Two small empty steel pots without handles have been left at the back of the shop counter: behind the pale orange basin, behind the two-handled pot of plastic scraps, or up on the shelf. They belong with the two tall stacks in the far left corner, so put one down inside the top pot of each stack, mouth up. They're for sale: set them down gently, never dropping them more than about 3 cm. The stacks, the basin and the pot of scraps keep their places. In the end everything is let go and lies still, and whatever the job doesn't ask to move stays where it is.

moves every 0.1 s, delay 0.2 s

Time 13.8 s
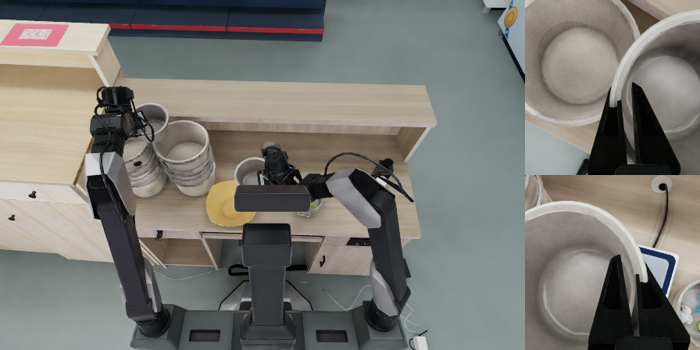C558 R502723396470559575595507532008 L394696417478576561587488547005

R498492503 L475500501
R499491503502501502492 L480500501501498501495
R499492503502501502492 L482500501
R499492503502501502492 L481500501
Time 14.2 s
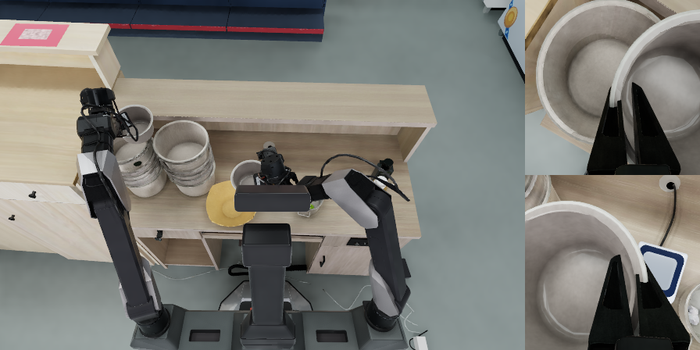C558 R500724395469559574594507533008 L382698418475576560587490549005

R499493502 L483501501500499501495
R499494501 L489499501
R499496500 L492499501
R500498500 L493498500
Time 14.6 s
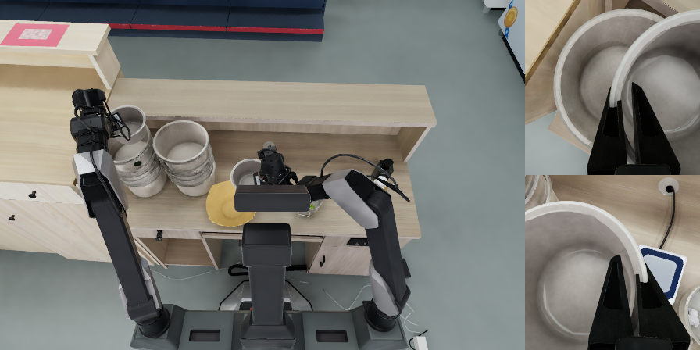C558 R500723396469558575594507533008 L376699418474576559586490550005

L491498500
L491499501
L491499501
L493499501500499501495
